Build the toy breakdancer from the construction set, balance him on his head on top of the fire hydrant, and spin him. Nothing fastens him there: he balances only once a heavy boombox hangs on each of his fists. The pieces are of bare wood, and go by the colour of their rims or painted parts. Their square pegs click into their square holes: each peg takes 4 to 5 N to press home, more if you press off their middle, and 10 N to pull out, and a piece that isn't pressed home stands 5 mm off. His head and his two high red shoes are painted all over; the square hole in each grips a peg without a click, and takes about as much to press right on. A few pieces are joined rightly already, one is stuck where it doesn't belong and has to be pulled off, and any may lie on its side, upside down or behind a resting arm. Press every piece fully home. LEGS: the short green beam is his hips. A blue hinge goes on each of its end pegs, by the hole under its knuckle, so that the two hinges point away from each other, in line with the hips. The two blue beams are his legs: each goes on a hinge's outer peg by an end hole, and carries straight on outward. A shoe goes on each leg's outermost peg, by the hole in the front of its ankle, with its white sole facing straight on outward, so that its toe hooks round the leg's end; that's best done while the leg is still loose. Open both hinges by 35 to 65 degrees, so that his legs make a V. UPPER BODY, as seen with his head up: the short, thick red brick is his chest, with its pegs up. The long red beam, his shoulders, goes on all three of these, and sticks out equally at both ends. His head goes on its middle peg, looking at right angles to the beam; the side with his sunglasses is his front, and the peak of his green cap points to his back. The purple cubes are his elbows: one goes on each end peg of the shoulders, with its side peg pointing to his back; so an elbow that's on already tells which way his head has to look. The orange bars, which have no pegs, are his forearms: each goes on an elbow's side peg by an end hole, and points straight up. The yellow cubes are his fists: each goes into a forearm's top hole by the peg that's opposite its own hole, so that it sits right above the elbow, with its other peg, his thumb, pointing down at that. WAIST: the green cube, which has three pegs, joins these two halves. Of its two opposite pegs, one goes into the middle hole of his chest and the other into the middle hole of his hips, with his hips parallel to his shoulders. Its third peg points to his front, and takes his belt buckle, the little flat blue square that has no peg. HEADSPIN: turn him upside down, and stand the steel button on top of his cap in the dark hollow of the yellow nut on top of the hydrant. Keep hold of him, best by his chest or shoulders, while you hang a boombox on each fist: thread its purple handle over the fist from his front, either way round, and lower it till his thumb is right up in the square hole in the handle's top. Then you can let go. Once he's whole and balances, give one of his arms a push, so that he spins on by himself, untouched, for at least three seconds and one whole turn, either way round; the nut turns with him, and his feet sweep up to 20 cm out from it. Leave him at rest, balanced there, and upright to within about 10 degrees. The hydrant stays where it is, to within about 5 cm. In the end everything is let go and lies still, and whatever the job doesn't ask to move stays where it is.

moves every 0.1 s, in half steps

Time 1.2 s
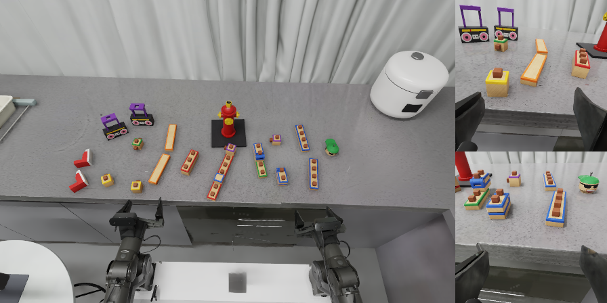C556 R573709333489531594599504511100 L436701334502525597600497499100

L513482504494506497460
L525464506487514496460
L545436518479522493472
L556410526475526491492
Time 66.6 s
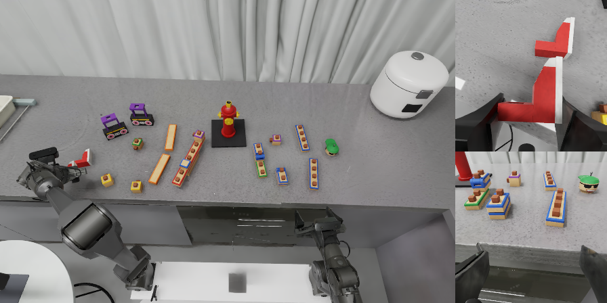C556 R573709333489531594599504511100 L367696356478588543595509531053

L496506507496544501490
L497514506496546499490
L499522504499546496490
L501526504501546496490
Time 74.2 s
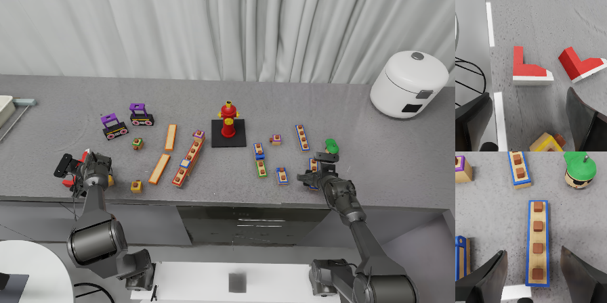C556 R581704363506576564599504487058 L379697354442579521523492597083

R512466521504504499500 L497496523508510520500
R512464516504504499500 L495494521505510517500
R512462513506504497500 L493490518503512517500
R510462510506504497500 L491488517500514517500
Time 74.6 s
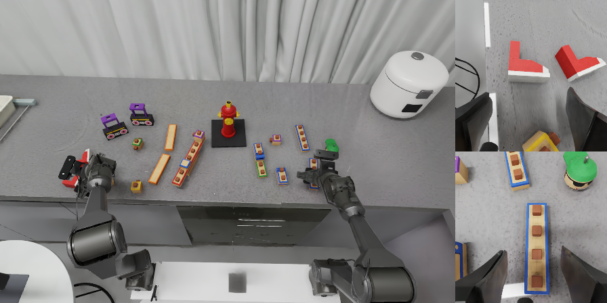C556 R581705365506577563599504486058 L381699355441577523521487597083

R508462509507504499500 L490488515498514518500
R507460507507502499500 L488486514497514517500
R507460507507500499500 L488486514497514517500
R507460507509500497500 L487486512497514517500
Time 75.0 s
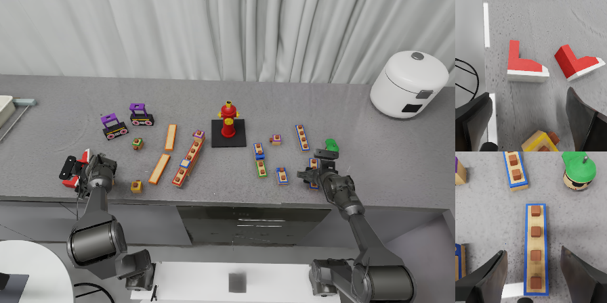C556 R582705365507578563599503485058 L381699355441577524521487597083

R507460504509502497500 L487486512497514517500
R507460504507502499500 L487486512497514517500
R506460506507502499500 L487486512497514517500
R506460506507502499500 L487486512497514517500
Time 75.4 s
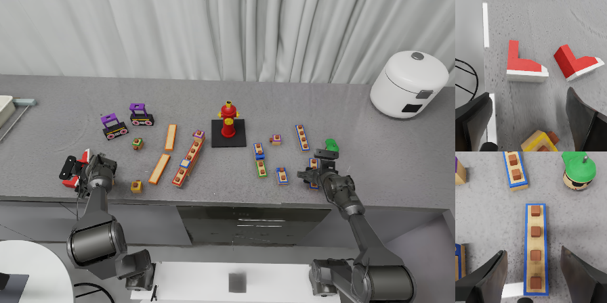C556 R582705365507578563599504485058 L381699356441577524522486597083

R506460506507502499500 L487486512495514518500
R507460504507502499500 L487486512495512518500
R507460504507502499500 L487486512495512518500
R506460506509500497500 L486488511495512515500
R506460506509502497500 L487488510494514517500
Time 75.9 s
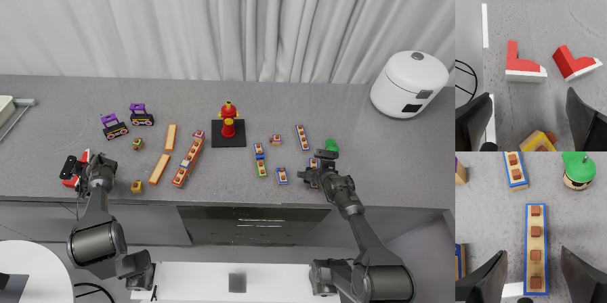C556 R582705365507578562599503485058 L381698356440576525522486597083

R506460506507502499500 L486488508494514517500
R506460506507502499500 L487488510495512515500
R506460506509500497500 L487488510495512515500
R504460504509500497500 L486488508494512517500
R504460504509500497500 L486488508494512517500
R504460504507502499500 L487488510495512515500
R506460506507502499500 L487488510495512515500
R506460506509500497500 L487488510494512517500
R504460504509500497500 L486488508494512517500
R506460506509500497500 L486488508495512515500
R506460506509500497500 L486488508495512515500
R504460504509500497500 L486488508494512517500
R504460504509500497500 L486488508494512517500
R506460506509502497500 L486488508495512515500
R506460506509500497500 L487488510495512515500
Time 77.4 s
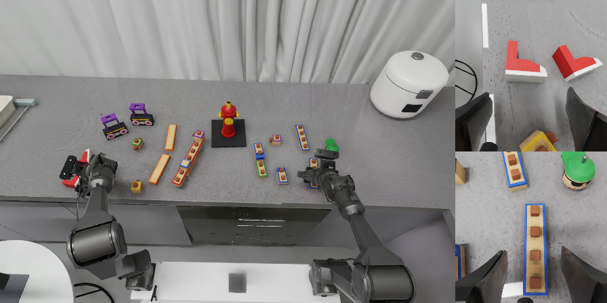C556 R582705365507578562599503485058 L381698356440576525522486597083

R504460504509500497500 L484488510494512517500
R504460504509500497500 L484488510494512517500
R504460504507500499500 L486488508495512515500
R504460504507500499500 L487488510495512515500
R504460504509500497500 L486488508494512517500
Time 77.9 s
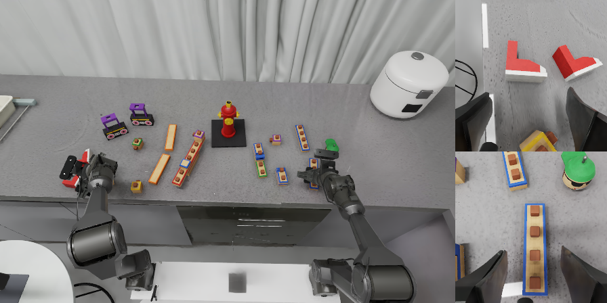C556 R582705365507578562599503485058 L381698356440576525522486597083

R506460506509502497500 L486488508494512517500
R506460506508502500500 L486488508495512515500
R504460504508502500500 L486488508495512515500
R504460504509500497500 L486488508494512517500
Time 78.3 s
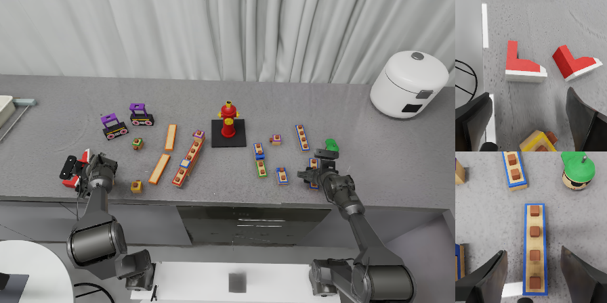C556 R582705365507578562599503485058 L381698356440576525522486597083

R506460506509500497500 L486488508494512517500
R504460504508502500500 L487488510495512515500
R504460504508502500500 L486488508495512515500
R504460504508502500500 L484488510495512515500
R506460506508502500500 L486488508494512517500
R504460504507500499500 L487488510494512517500
R504464504507500499500 L487488510495512515500
R504468501507500499500 L486488508495512515500
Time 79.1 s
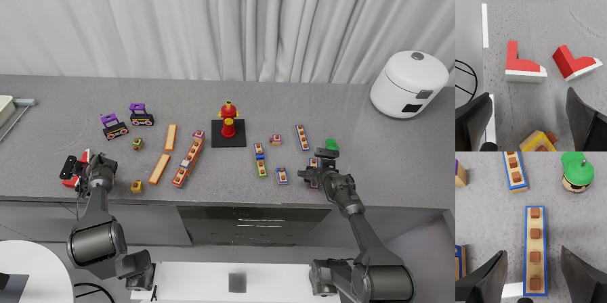C556 R582704365507578562599503485058 L381698356440576525522486597083

R504470501507502499500 L486488508494512517500
R506470503507502499500 L486488508494512517500
R504470501507502499500 L486488508495512515500
R504470501507500499500 L487488510495512515500
R504470501507500499500 L486488508494512517500
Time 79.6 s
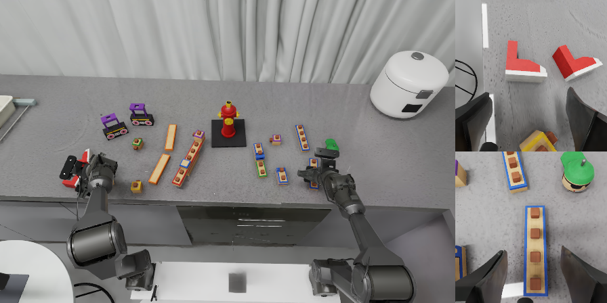C556 R582704365507578562599503485058 L381698356440576525522486597083

R504470501507500499500 L484488510495512515500
R504470501507500499500 L486488508495512515500
R506470503507502499500 L486488508494512517500
R506468503507502499500 L487488510494512517500
R506476509504502499500 L476496512491512517500
R508482514501502499500 L469500514488510520500
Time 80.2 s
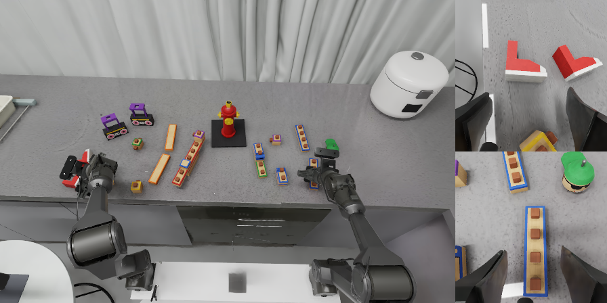C556 R582704366507578562599503485058 L381699356440577524522486597083

R510486516 L463504513488510520500
R510486513 L467500515488510520500
R508484511501502499500 L467496515490510518500
R507482516 L469494516490510518500
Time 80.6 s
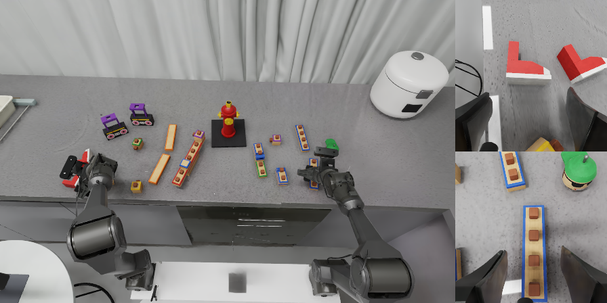C556 R583706367507580560599503484058 L379701356439577521521490597083

R507482516501502499500 L466494516490510518500
R508482517 L464496515491510520500
R510482516501502499500 L463496516491510520500
R508480511 L469492516493512518500
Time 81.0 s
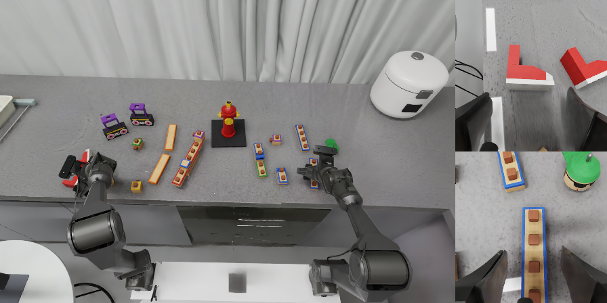C556 R583708369508581558599502484058 L377703357438576518521493598083

R507476507 L476488515493512518500
R506474506506502500500 L479486515494512517500
R506472506506502500500 L480486514494512517500
R506472506507502499500 L480486514494512517500
R506472506506502497500 L480486514494512517500
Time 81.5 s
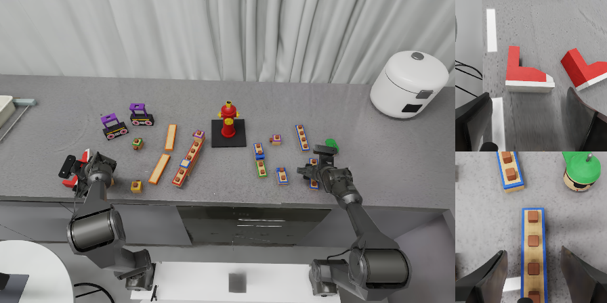C556 R583708369508581558599502483058 L376703357438576518521493598083

R506474506506502500500 L481486515494512517500
R504474504 L481486515494512517500
R504472504506500497500 L481486515495512515500
R506472506506500497500 L480484514495514515500
R504474504 L481484515494514517500
R504472504506500497500 L481484512494512517500
R504472504506500497500 L483484514495512515500
R504472504506500497500 L481484515495512515500
R504474504 L481484515495514515500
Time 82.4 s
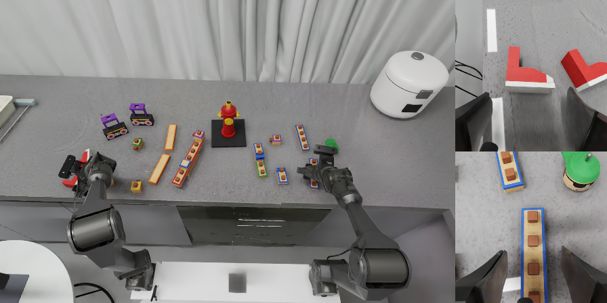C556 R583708369508581558598503483058 L376703357438576518520493598083

R504472504506500497500 L483484514495512515500
R504476504 L483486514494512517500
R504478501 L481486512494512517500
R503480500 L483486514495512515500
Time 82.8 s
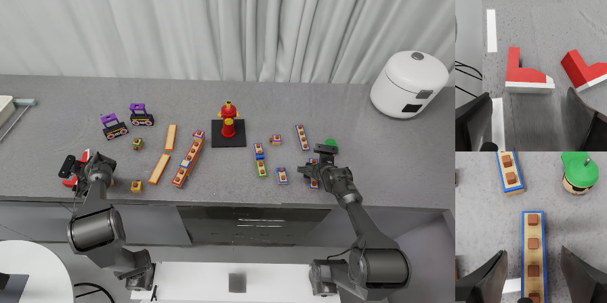C556 R583707370508581559599502483058 L376703357438576518520493598083

R503482500 L481486512494512514500
R503480500 L483486514493514515500
R503480500 L483486514494514517500
R503482500 L483486514495512515500
R503480500 L483486514494512514500
R503480500 L481486512493512515500
R504492507500500500500 L473494515491510514500
R504504513496500499500 L464504518490508513500
R505502511 L466502516491508514500
R505504511496502499500 L467502515490510513500
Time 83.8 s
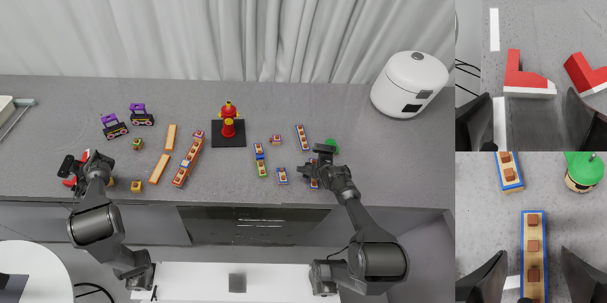C556 R583710371508582556599502483058 L374705358438577515518495598083

R505504511497502500500 L467500518491510514500
R505504511497502500500 L464500518491508514500
R506496509 L471496516491510514500
R504494510500502500500 L471492514491510514500
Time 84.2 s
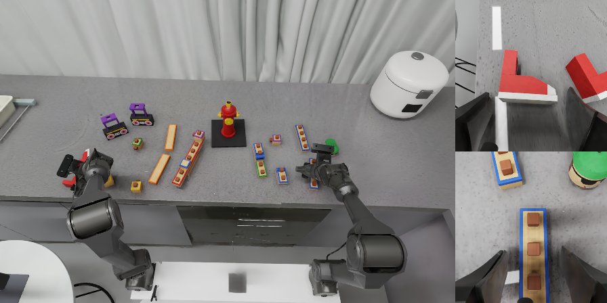C556 R583713372508584553599501483058 L372707359438578514517496598083

R505494511500502500500 L471492514491510514500
R505494511 L470494512491510514500
R505494511499500499500 L470494512491510514500
R505494511 L470494512491510514500
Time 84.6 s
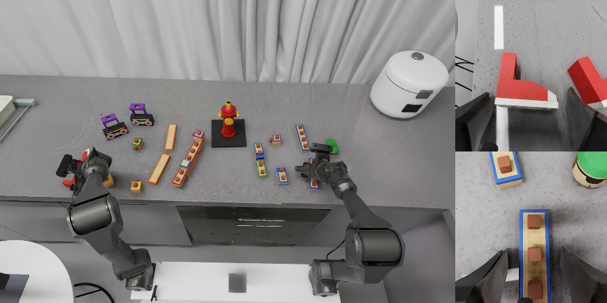C556 R583715373508586551599501483058 L370709359439578512516497599083

R506488509 L473490512491510514500
R506486506 L477488511493512515500
R506482506 L480486508493512515500
R506480503 L480486508493512515500
R506480503 L480486508493512515500
R506480503 L480484508493512515500
R506480503 L480484508493512515500
R506480503 L480484508493512515500
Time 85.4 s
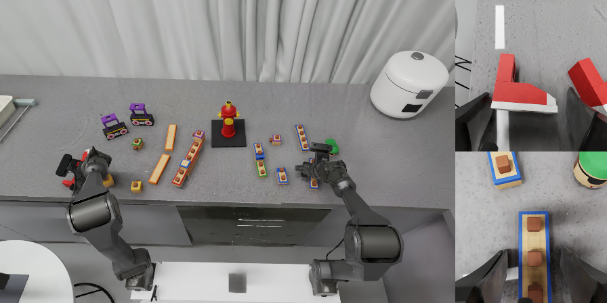C556 R584716373509586550598500483058 L369709360439578511515498599083

R504482501 L480484508494512514500
R503486500 L480484508493512515500
R501492499 L481484507494512514500
R501496499 L483484508494510514500
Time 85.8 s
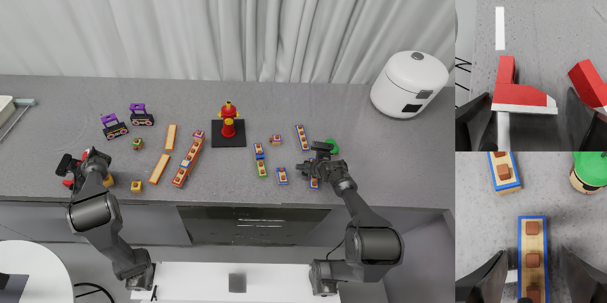C556 R584714374509585552598500483058 L369709360438578511516499599083

L484486507496510513500
L484486507496510513500
L484486507496510513500
L484486507496510513500
L484486507496510513500
L486488505494510511500
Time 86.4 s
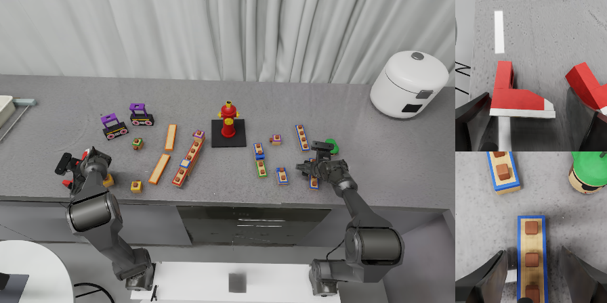C556 R584714374509585552598500483058 L368708360436576512518500598083

L490492504496506507500
L496496501497504506500
L496496501
L496496501
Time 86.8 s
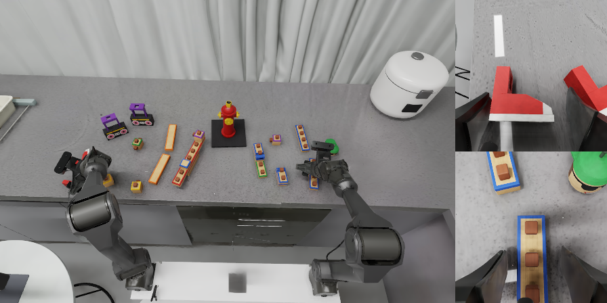C556 R584714374509585552598500483058 L367708361435575512520501598083

hold
hold
R499504499499500501500 L503502497496502501500
R499506499 L507506493
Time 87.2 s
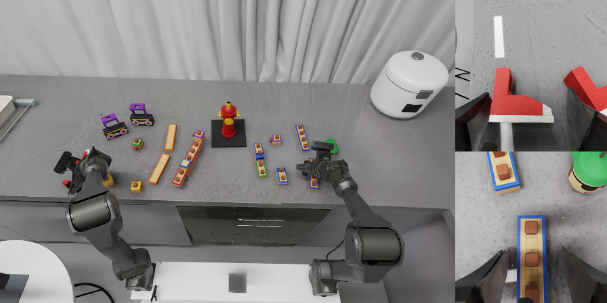C556 R584714374509585552599500483058 L367707361435575512520501598083

R497508500497500500500 L510510490496502499500
R497510500 L513512488496502499500
R497514500494500500500 L514510489496504499500
R497514500 L511506492
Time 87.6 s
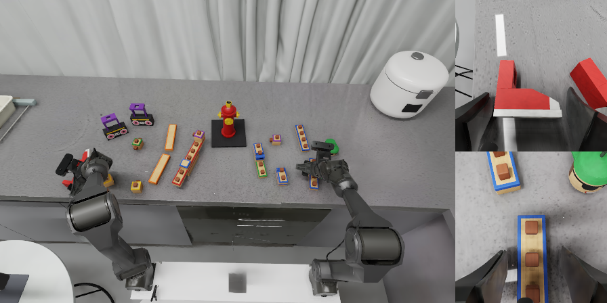C556 R584714374509585551598500483058 L368710359436576511521504598083

R497512500 L510500496
R496510499 L507496499
R496510499 L507494499
R496510499 L506494497
R496510499 L506494497
R497510500 L506496497
R497510500 L506496497
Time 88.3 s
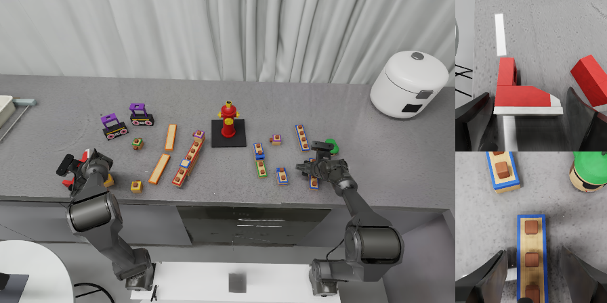C556 R584714374509586550598500483058 L368710359436576511521504598083

R497508500 L506496497
R497508500 L506496497
R497508500 L506494497
R497506500 L504496499
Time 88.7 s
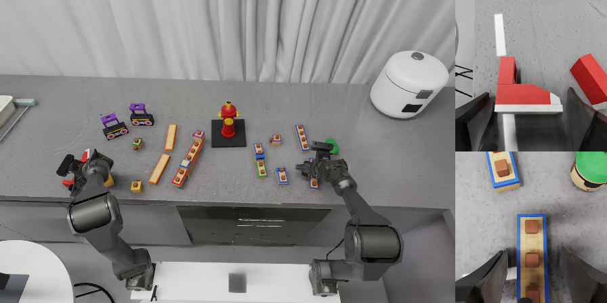C556 R584715374509586550598500483058 L369710359436576512522503598083

R497504500
R497504500
hold
hold
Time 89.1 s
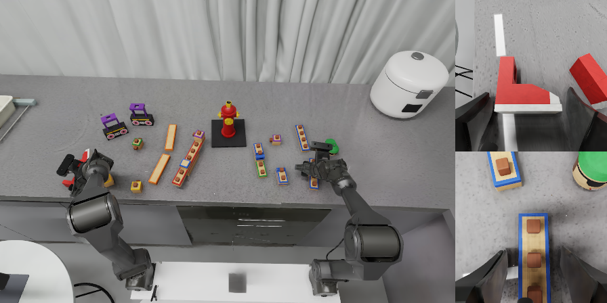C556 R584715374509586550599500483058 L369710359436576512522503598083

hold
hold
hold
R500500500500500500460 L499500499499500501460
R500500500501500501460 L499500499499500501460
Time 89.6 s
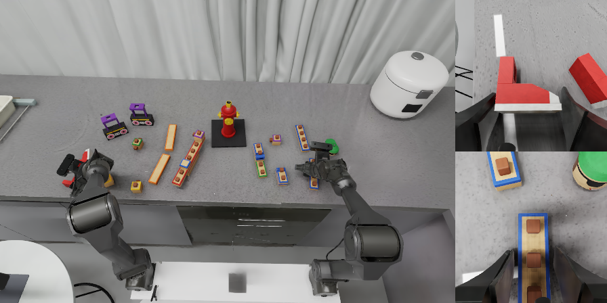C556 R584715374509586549599500483037 L369709359435575512522504597064

R500500500500500500460 L499500499500500500460
R500500500500500500469 L500500497499498499460
R500500500501502501469 L501500499499498499460
R500500500500500500469 L500500500500498500460
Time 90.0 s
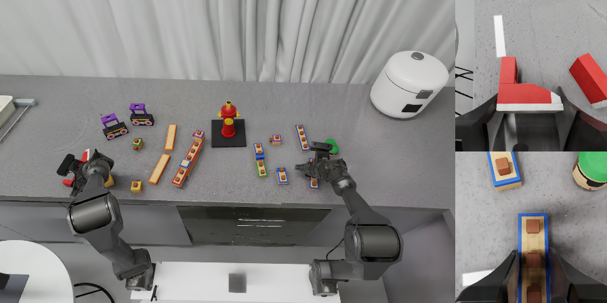C556 R584715374509586549599500483031 L369709359435575512522504597058

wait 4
R501478499 L503466500503498497490
R501456499 L507430502504496496490
R488436514510494499490 L537422512520488483490
R474424528517488497490 L563434522535482470490
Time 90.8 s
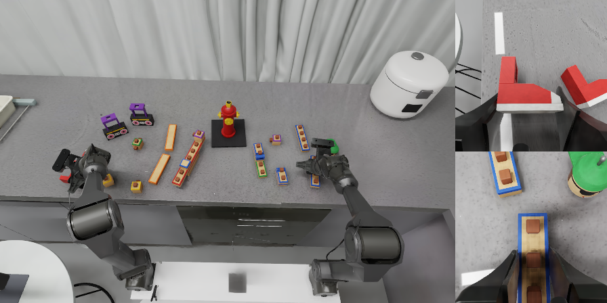C556 R584710375509586550599499484031 L372700360438577513517497598058

R458430540526480495490 L590450533543480458490
R450440546528476495490 L600456540546482453490
R447444549533474494490 L611452546546484450490
R444440551535472494490 L617448549548486446490
